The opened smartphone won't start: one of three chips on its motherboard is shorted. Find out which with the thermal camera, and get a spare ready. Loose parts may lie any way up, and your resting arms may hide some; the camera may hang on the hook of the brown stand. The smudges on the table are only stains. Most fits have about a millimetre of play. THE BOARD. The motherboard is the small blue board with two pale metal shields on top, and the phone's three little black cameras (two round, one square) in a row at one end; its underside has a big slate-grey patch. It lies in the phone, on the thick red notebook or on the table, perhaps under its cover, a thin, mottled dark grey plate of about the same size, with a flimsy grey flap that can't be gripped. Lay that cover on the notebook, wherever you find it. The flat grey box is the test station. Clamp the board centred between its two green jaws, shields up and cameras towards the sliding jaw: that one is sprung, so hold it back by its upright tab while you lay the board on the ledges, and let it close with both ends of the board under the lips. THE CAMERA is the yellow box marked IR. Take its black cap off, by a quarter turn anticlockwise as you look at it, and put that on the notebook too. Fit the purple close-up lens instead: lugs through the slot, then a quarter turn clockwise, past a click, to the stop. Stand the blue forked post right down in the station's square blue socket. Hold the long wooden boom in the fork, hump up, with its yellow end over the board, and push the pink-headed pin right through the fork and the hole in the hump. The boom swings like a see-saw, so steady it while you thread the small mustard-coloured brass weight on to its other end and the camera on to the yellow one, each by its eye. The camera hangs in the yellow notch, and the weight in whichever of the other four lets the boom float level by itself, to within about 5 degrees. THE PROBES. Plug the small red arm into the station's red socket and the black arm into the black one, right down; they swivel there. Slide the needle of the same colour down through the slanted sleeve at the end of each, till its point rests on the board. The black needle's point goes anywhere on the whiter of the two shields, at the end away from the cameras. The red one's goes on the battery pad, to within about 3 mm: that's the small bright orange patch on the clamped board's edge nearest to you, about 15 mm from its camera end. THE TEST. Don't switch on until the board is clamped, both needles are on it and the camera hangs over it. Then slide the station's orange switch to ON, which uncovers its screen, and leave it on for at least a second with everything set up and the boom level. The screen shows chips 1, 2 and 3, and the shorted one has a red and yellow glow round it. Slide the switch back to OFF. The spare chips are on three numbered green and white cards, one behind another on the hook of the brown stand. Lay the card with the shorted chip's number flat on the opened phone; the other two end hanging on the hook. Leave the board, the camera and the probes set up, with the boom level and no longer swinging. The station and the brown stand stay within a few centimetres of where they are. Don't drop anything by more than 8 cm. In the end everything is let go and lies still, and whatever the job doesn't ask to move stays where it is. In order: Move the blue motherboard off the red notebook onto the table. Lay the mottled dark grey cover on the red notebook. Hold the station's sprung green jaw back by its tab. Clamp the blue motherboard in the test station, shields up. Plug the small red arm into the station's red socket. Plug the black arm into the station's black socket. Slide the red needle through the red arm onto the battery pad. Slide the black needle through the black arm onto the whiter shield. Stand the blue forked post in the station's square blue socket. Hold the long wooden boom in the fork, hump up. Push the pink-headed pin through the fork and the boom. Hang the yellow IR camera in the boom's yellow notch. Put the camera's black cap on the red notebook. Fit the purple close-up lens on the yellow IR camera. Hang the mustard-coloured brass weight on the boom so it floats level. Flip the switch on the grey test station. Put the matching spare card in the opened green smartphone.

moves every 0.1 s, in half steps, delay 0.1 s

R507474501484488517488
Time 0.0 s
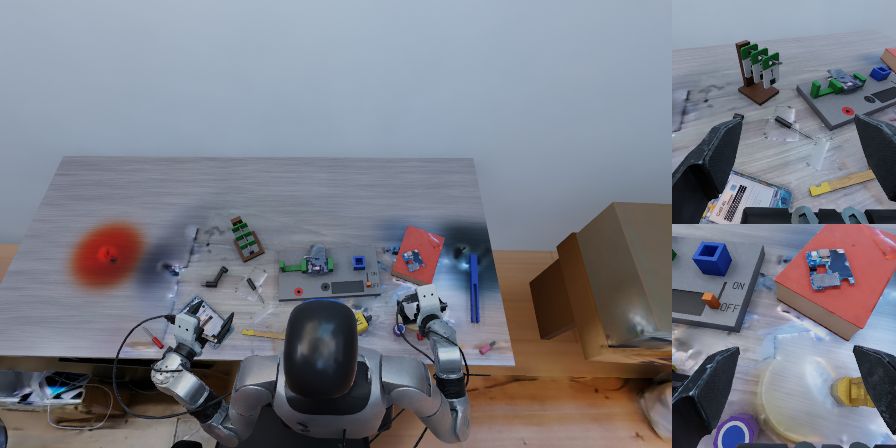C560 R550744330483560578598503519083e563724259 L429728316537528589592499462082e443733254

R512446503466476534488
R524470540450476515494
R529512573442484490500
R529542606452498465500
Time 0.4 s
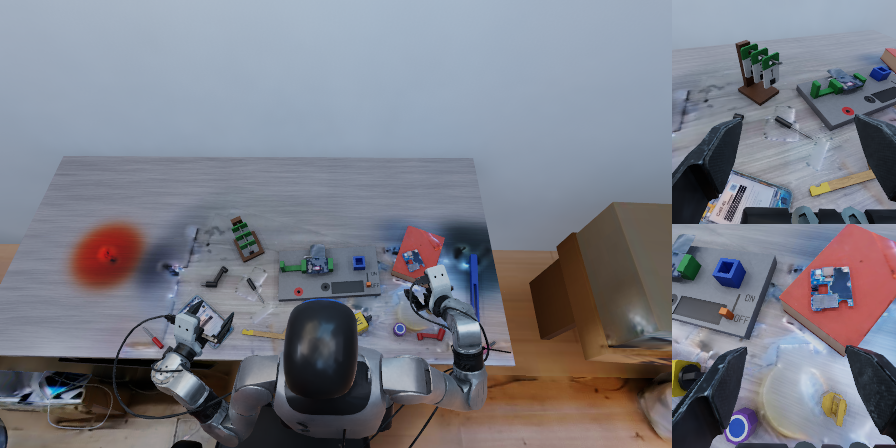C560 R552736340468572562594513532071e570717276 L429728316537528589592499462082e443733254

R533554615464512453500e484434641
R528544571478512464500e484460581
R524532522487508482500
R513512498496504495500
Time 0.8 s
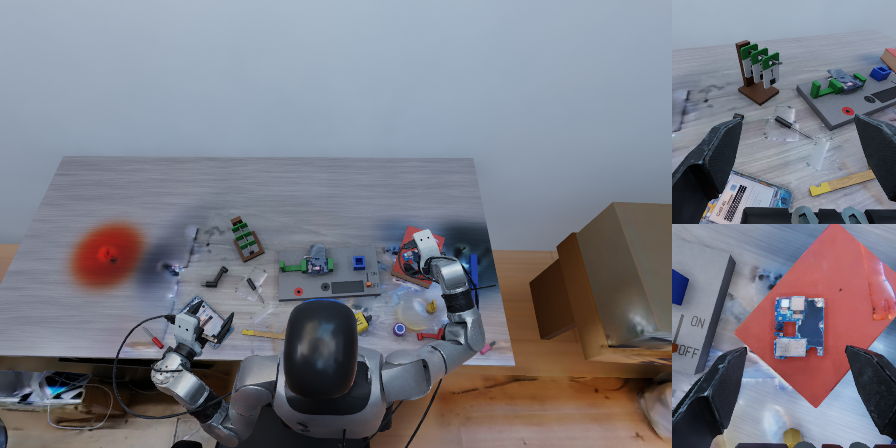C560 R555744354486586549596499528071e571708296 L429728316537528589592499462082e443733254

R507494505
R505490506
R503490505
R503488505
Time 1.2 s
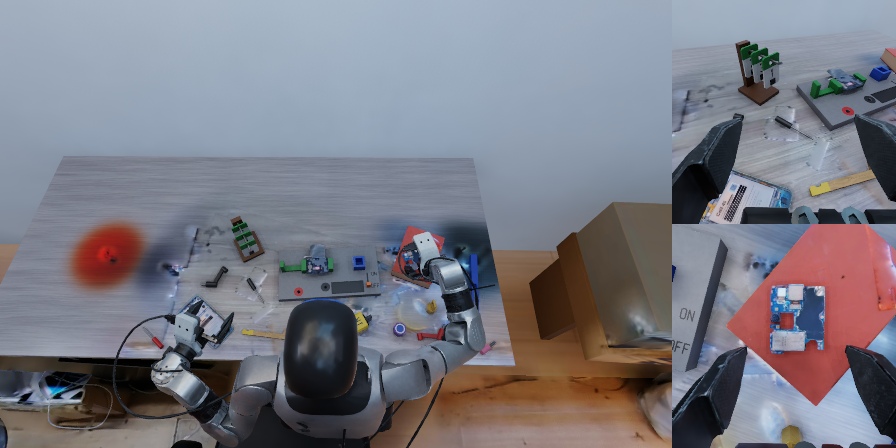C560 R555744354487586549596499528071e571708295 L429728316537528589592499462082e443733254

R503488505
R501488506
R502488508
R502488508
R502488508
R502488508
R502488508
R503490505
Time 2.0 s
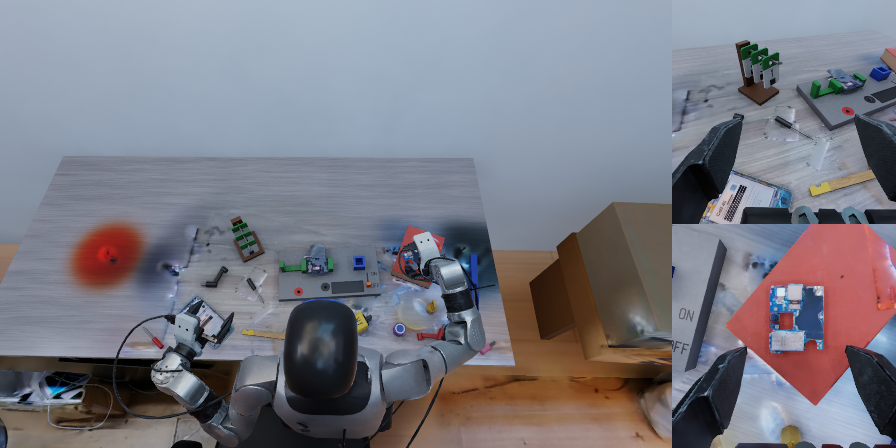C560 R555744354487586549596499528071e571708295 L429728316537528589592499462082e443733254

R502492504
R501494502
R501496502
R501496502
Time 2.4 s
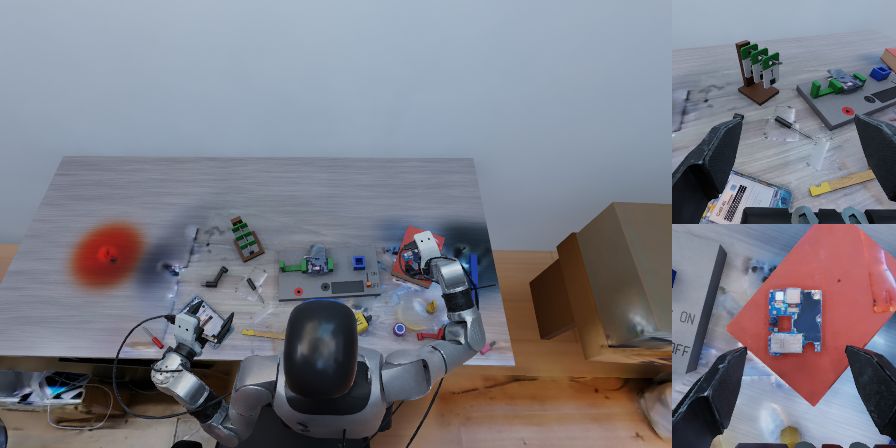C560 R556743354488586550596498527071e571708296 L429728316537528589592499462082e443733254

R501496502
R501496502
R501496502
R503496501
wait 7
R495510509
R494520514
R493528517500498500500
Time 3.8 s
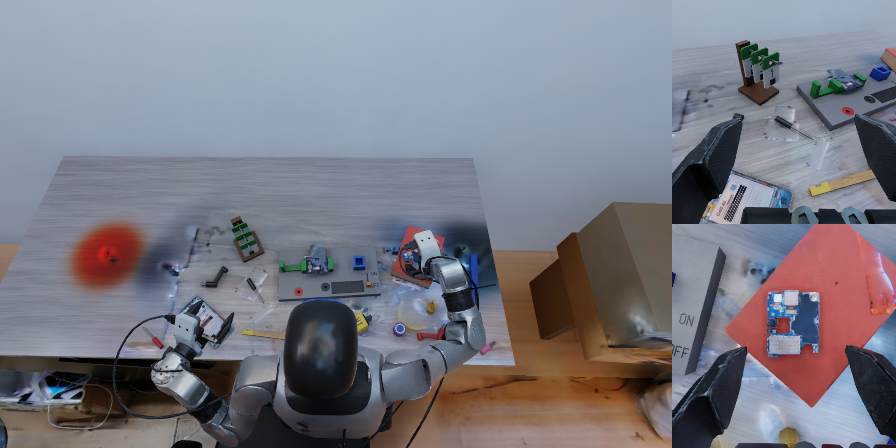C560 R555744356487585550596499527071e571708296 L429728316537528589592499462082e443733254

R496528515
R497524512
R499516507
R499514507e502492504
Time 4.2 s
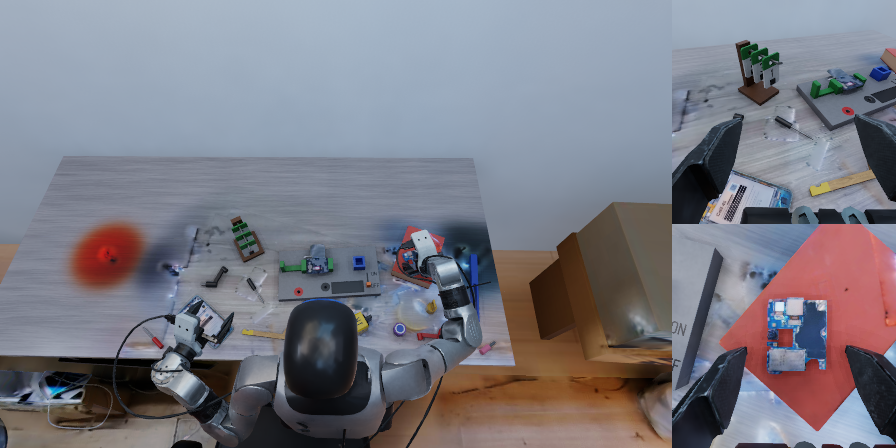C560 R555748358486586550596499528071e570709297 L429728316537528589592499462082e443733254

R497514508e501490506
R493518508498498501500
R495518507
R496514506
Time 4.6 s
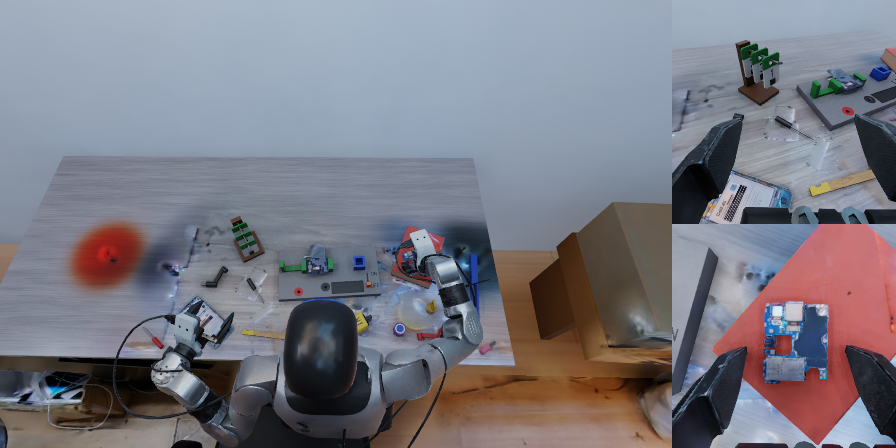C560 R554750359487586550596498528071e570708298 L429728316537528589592499462082e443733254

R496510502
R498504501
R500504500
R500504500
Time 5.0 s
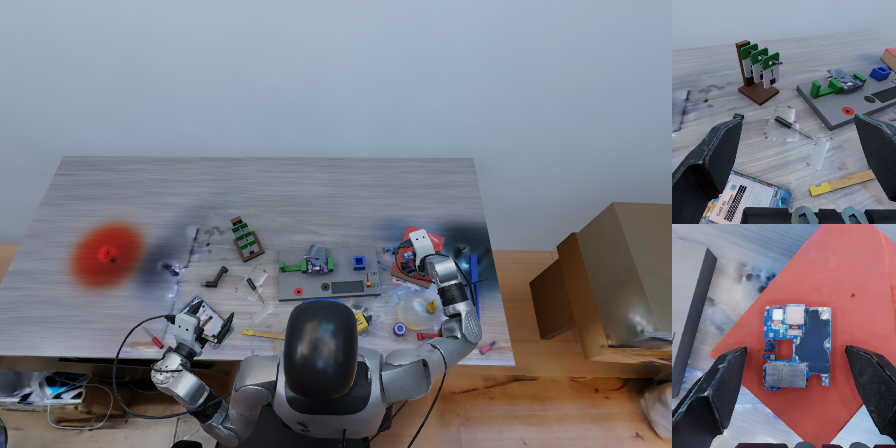C560 R554751360486586550596499528071e569708298 L429728316537528589592499462082e443733254

R497504499
R499504498
R499504498
R497504499
R497504499
R499504498
R497504499
R497504499
R499504498
R497504499
R497504499
R499504498
R497504499
R497504499
R497504499
R497504499
R497504499
R497504499
R497504499
R499504498
R499504498
R499506498
R501506497
R501506497
R501506497
R500506496
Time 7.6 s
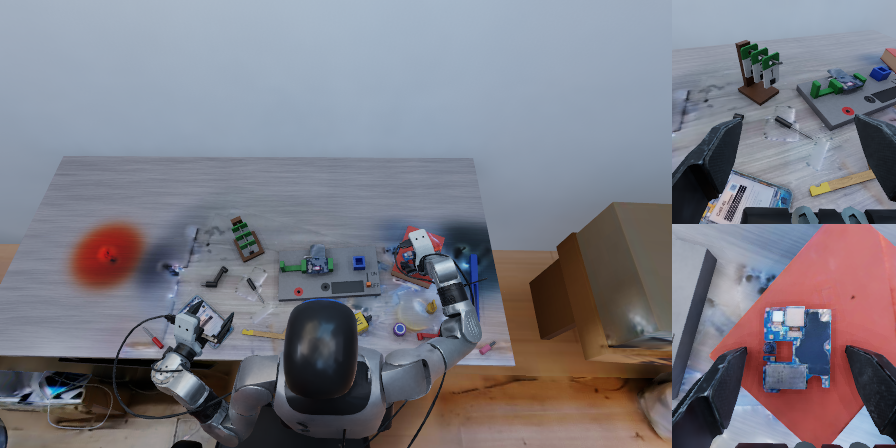C560 R554751360486585550596498529071e569708298 L429728316537528589592499462082e443733254

R500506496
R500506496
R500506496
R500506496
R500506496
R500504496497498499460
R500504496497498499460
R500506496497500499460
R500504496497500499460
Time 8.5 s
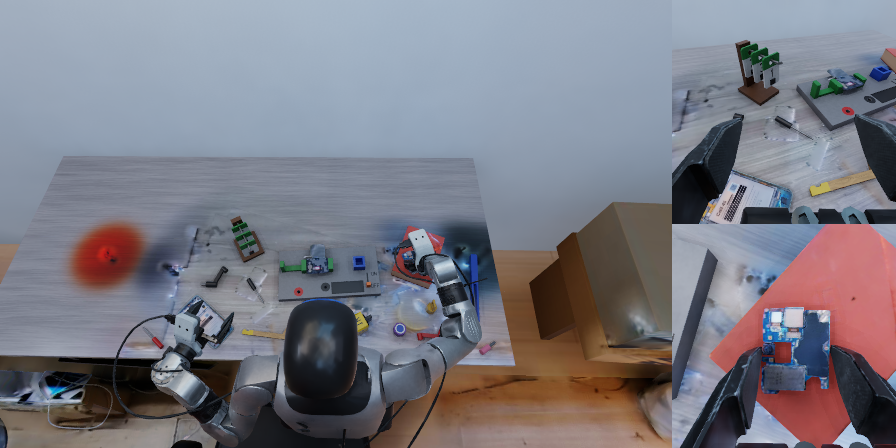C560 R554751360486585551596498529049e569708298 L429728316537528589592499462082e443733254

R500504496497500499460
R500506496498500501460
R500506496
R500504496
R500504496
R500504496
R500506496
R500504496
R500504496
R500506496
R500504496
R500488496 L501488539493520481500
R500470496 L502474577483540461500
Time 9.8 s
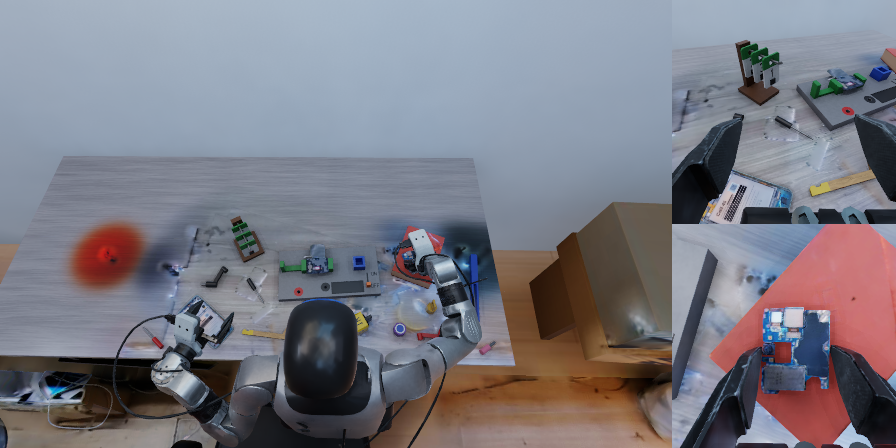C560 R554751360486585550596498529049e569707299 L428727318539528587592497460082e438730257

R501454497 L518468587474552446500
R499442503 L537472571465552437500e416428583
R466444494519482511490 L559474549461552437500e442432568
R435448485534462524490 L575470535460550440500
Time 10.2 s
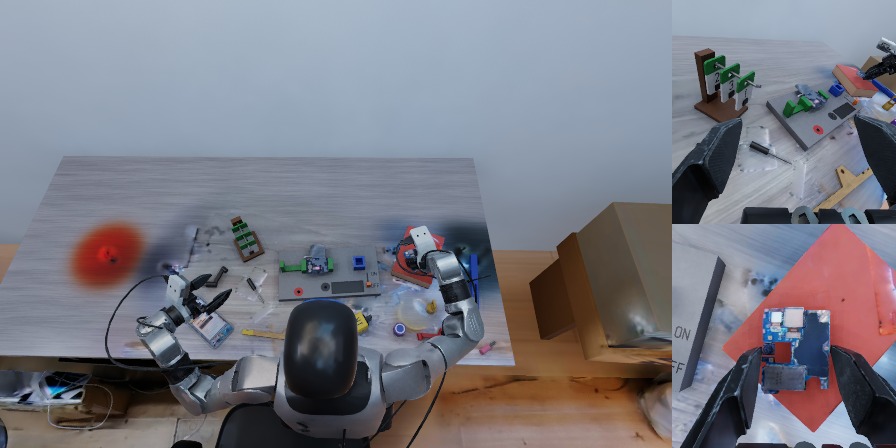C560 R554745359486586549595499530049e570705298 L432721330568526568573468439082e425723270

R412442483547450533490 L595470521459548438500
R402432490554446534490 L607470510458546440500
R401426488557444535490 L621478501458546440500
R404428486557446535490 L630482497458546440500e528522558
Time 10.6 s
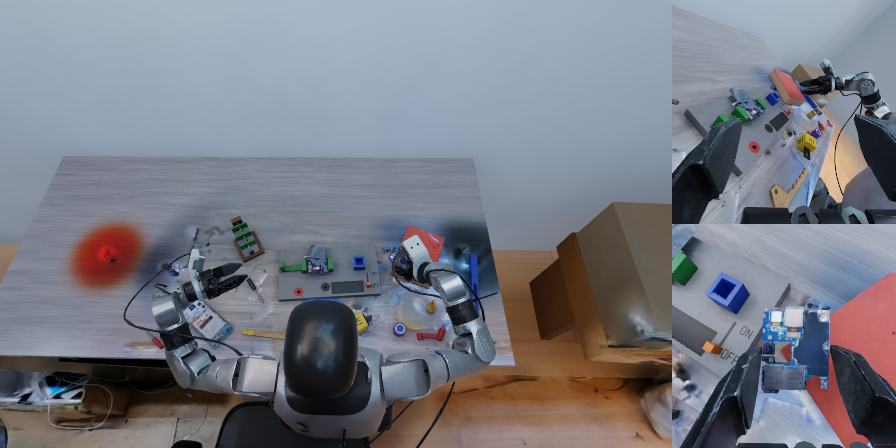C560 R541739353457568559584506555049e574708288 L448715334591510541536433435082e422717283

R411428485556446533490 L640496495461546439500e549544554
R410432484556446533490 L647500491466546439500
R412436478555448531490 L647514496473546440500
R416446474551448531490 L641524498477544444500
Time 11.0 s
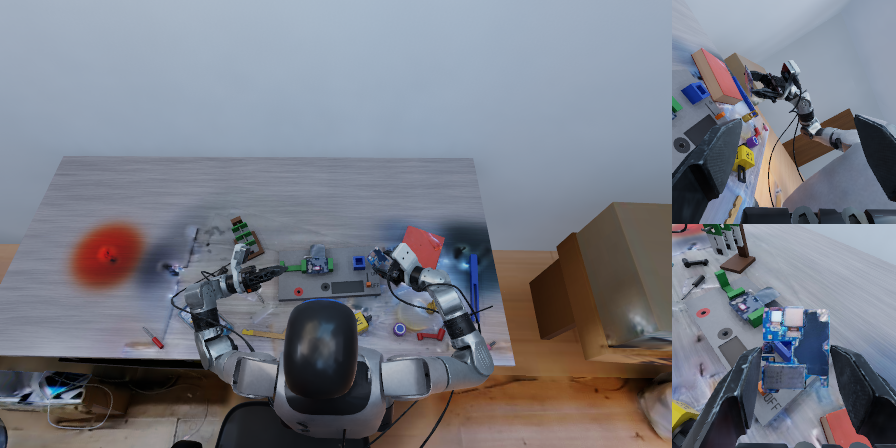C560 R523727349423532555558499582049e572714283 L476715333596476513485413453082e433726292

R417450471548448530490 L589518501488528466500
R419452470548448530490 L541508502498512487500
R418454469551448531490 L507494501e485488505
R419456466549448532490 L504488500505502497500e482486504
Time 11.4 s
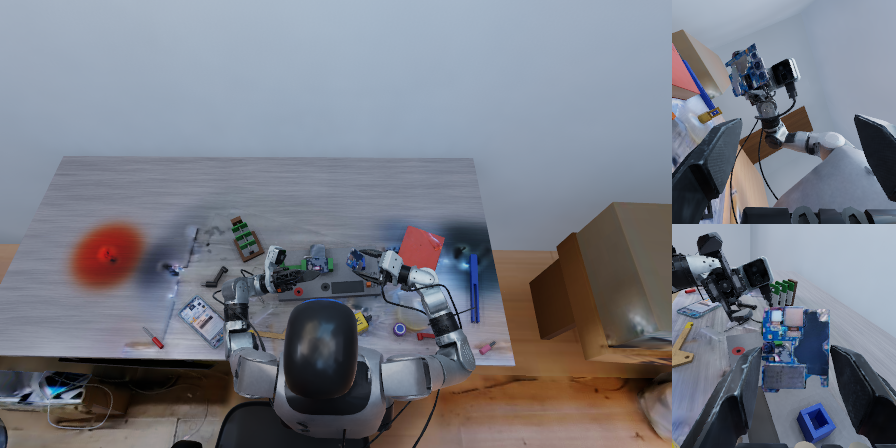C560 R511720344407505536535485593049e566721287 L487719333593464505469413461082e441731296

R419460466548448530490 L503482501504502494500
R421460465547448528490 L504482500504502494500
R450478475531468518490 L503484501505502496500
R480494487514486506490 L501484502505502496500
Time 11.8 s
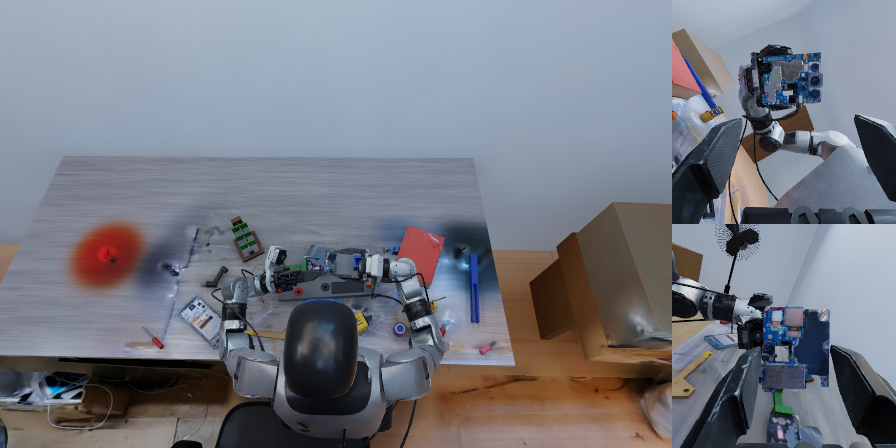C560 R496712339402479502510461592049e554726296 L487719333593464505469413461082e439729296

R497502493 L501484502505502496500
R495498494 L501484502505502496500
R496496495 L501482502505502496500
R496496495 L501482502505502496500
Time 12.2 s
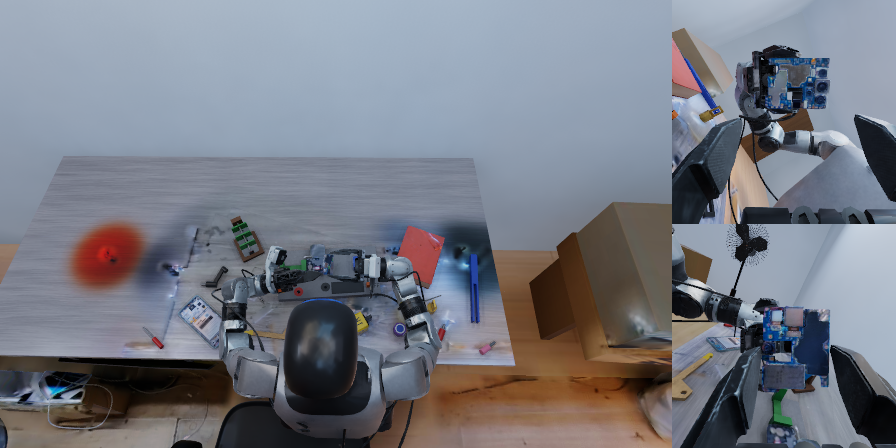C560 R496713338402480501509460591049e552726297 L487719333593464505468413462082e439729296

R496496495 L501482502505502496500
R496496495 L501482502505502497500
R496496495 L501482502507502497500
R496496495 L500488500
R496496495 L502488499
R496494497 L503490501
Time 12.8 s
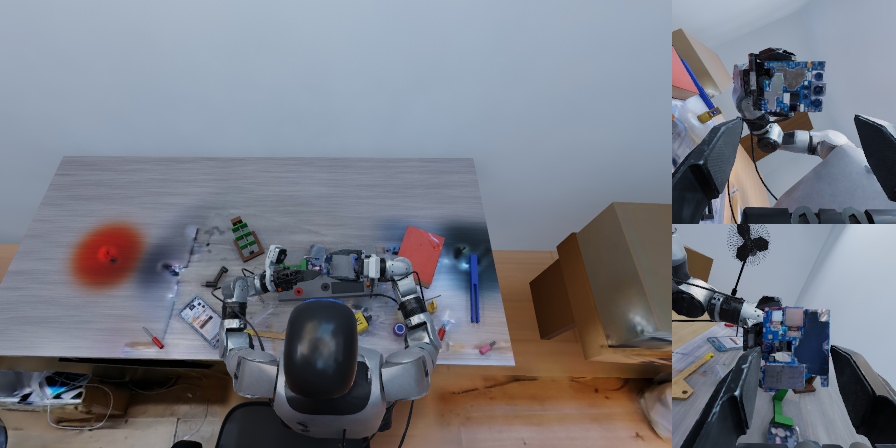C560 R496713338402480500508460591049e552726297 L487718333593463504468414461082e439729296

R499494498 L501490502
R499494498 L500490500
R499494498 L500490500
R499494498 L500490500
R499494498 L500490500
R499496498 L500490500
L500492500
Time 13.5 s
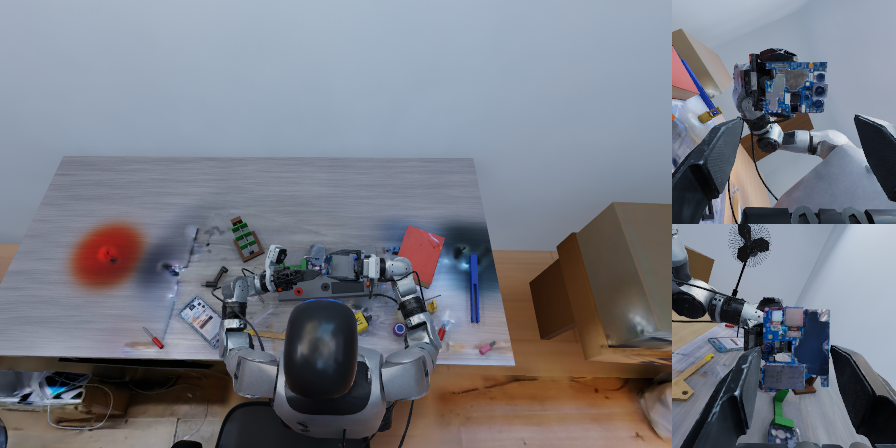C560 R496713338402479500508460591049e552726297 L487718333593464503468414461082e439729296

L500492500
L501496502
hold
hold
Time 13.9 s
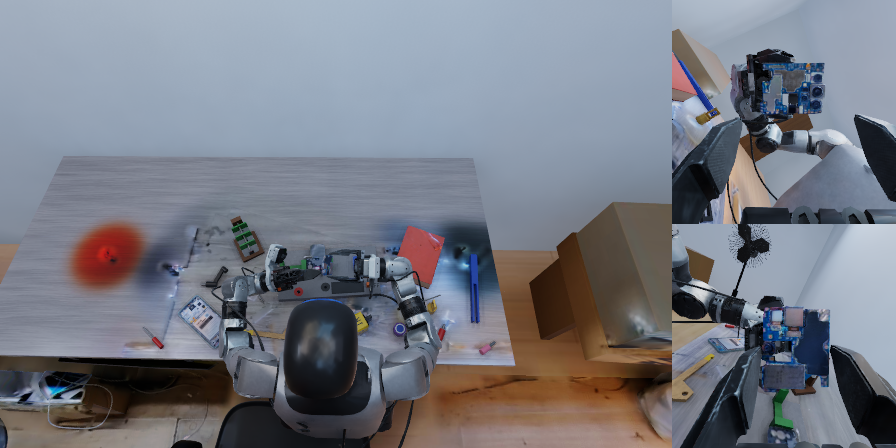C560 R496713338402479500508460591049e552726297 L487717333593463503467415460082e439729296

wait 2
L513500500497500499500
L529498499496500497500
L524496499
L521494501
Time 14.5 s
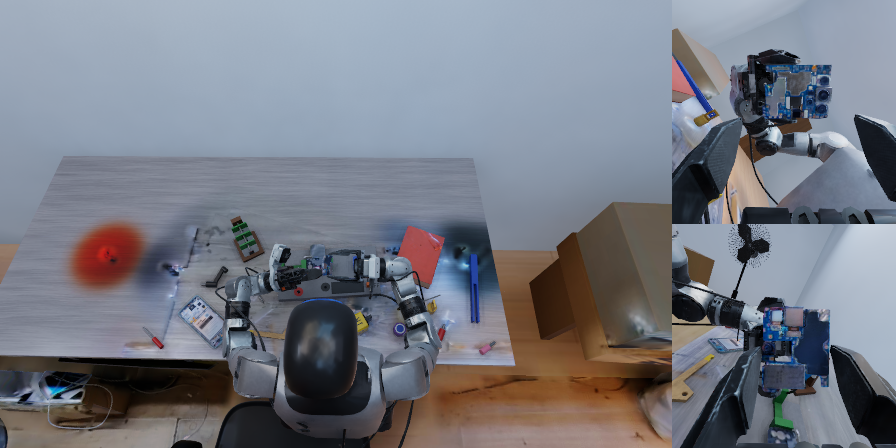C560 R496713338402479499508460591049e552726297 L490717333592462503466415461082e441730297

L519494502
L522490500
L513492498e496496502
L511492499e492494502
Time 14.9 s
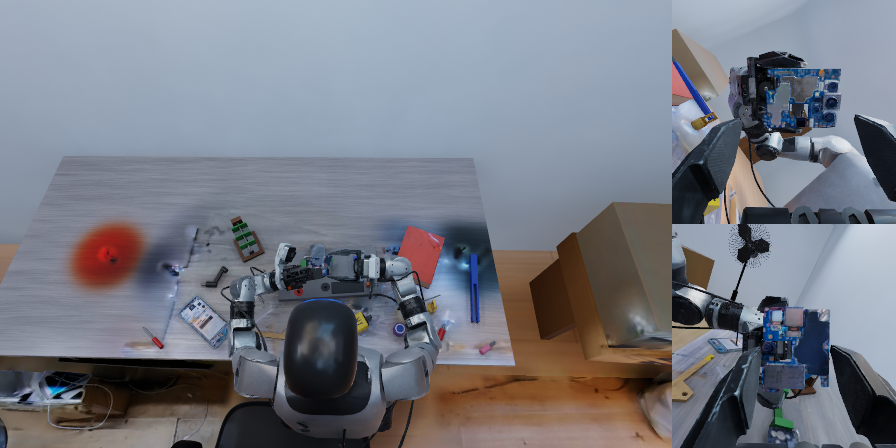C560 R496713338402479499508460591049e552726297 L493716334592462504466414461082e443731297

L513494498
L515494499
L513494498
L514492497
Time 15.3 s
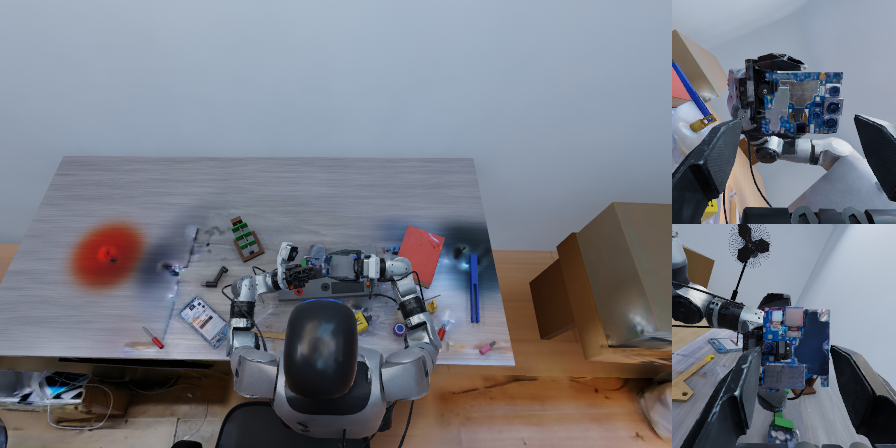C560 R496713338402479499508460591049e552726297 L495716334593462504467414461082e442731297

L513492498
L508492498
L504494500
L504496498
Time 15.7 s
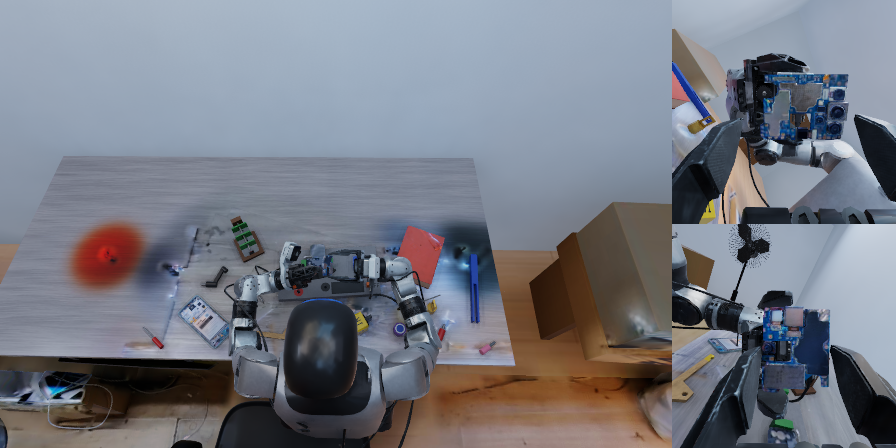C560 R496713338402479499508460591049e552726297 L497715334593462503467414461082e443731297

L502496499
Le494496501
hold
hold
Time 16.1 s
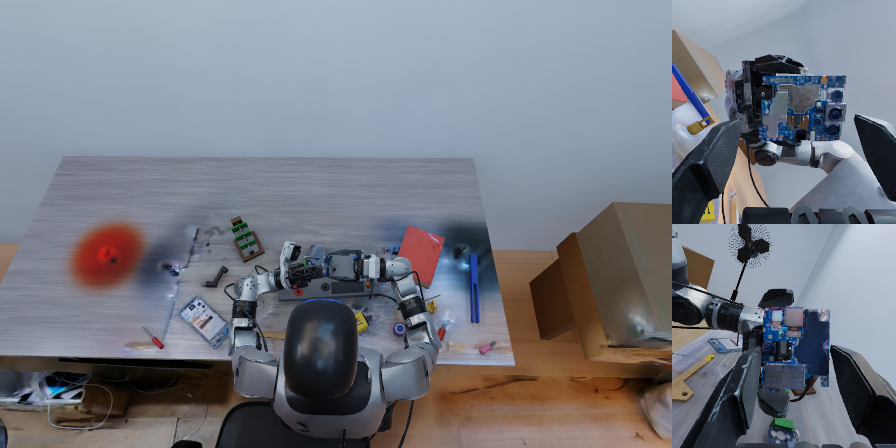C560 R496713338402479499508460591049e552726297 L496715334593462503466414460082e443731297

hold
hold
hold
L502500499499502498460
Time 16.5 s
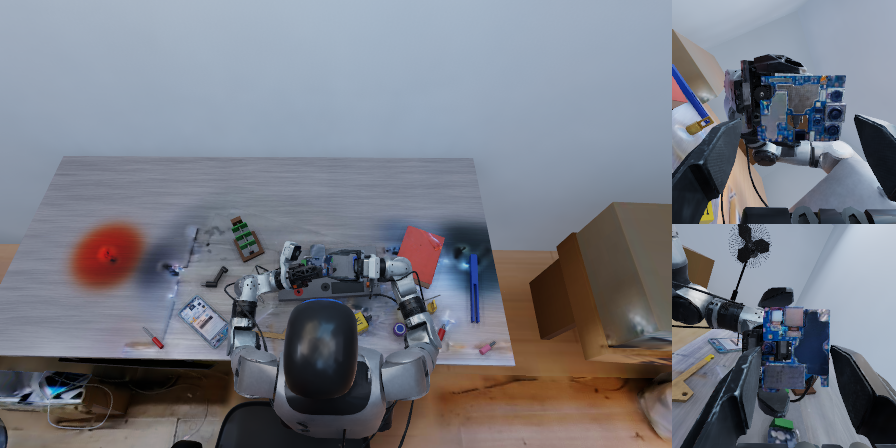C560 R496713338402479499508460591049e552726297 L497714334592462503466415461082e443731297

L502500499499502498460
L500500500499500498460
L500502500500500500460
L500502500500500500460
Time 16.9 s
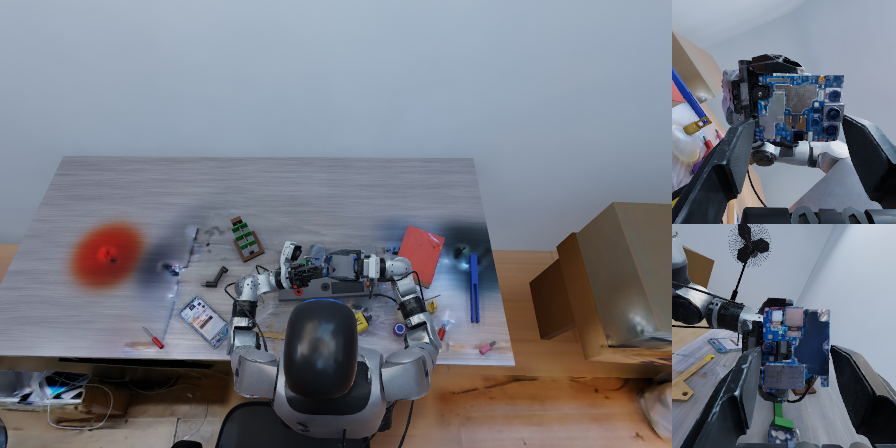C560 R496713338402479500508460591049e552726297 L497714334592461503465415461063e443731298

L500502500500500500460
R500498500500500500518
R500498500500500500518
R500498500500500500515
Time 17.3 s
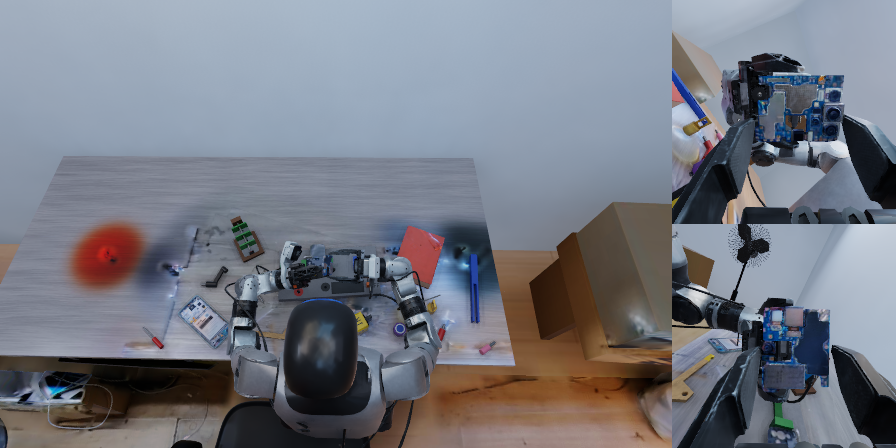C560 R496713338402479499508460591057e552726297 L497714334592461503465415461063e443731298

hold
hold
hold
hold
hold
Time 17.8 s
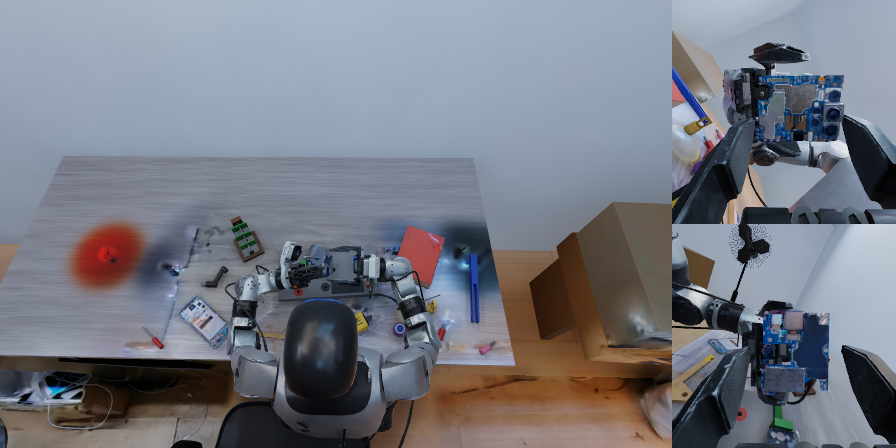C560 R496712338402479499508460591066e552726297 L497714334592461503465415461063e442730298

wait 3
R519504502 L500502478518512518490
R538508501 L500506458534524537490
R553510503 L498514445548532548490
R557512503 L496522446550532547490
